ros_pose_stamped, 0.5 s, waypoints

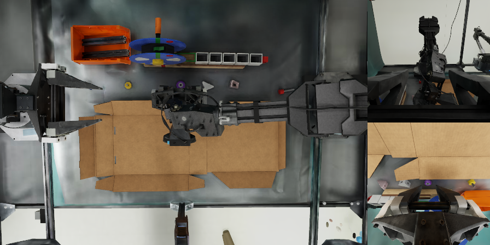R 50 6 46, 38 0 -93, -1 100 0, 44. L -4 177 328, -2 -100 1, -100 2 0, 54. Camera -22 5 864, -3 -1 -100, 0 -100 1
right_pose: {position: {x: 0.0495, y: 0.0061, z: 0.0457}, orientation: {x: -0.004, y: 0.982, z: 0.001, w: 0.191}}
right_gripper: {position: 0.0441}
left_pose: {position: {x: -0.0037, y: 0.1769, z: 0.3281}, orientation: {x: 0.491, y: -0.503, z: 0.497, w: 0.508}}
left_gripper: {position: 0.0538}

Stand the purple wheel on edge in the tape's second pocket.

right_pose: {position: {x: 0.0573, y: 0.0038, z: 0.0259}, orientation: {x: 0.000, y: 0.981, z: -0.003, w: 0.192}}
right_gripper: {position: 0.0453}
left_pose: {position: {x: -0.0037, y: 0.1767, z: 0.3282}, orientation: {x: 0.491, y: -0.503, z: 0.497, w: 0.508}}
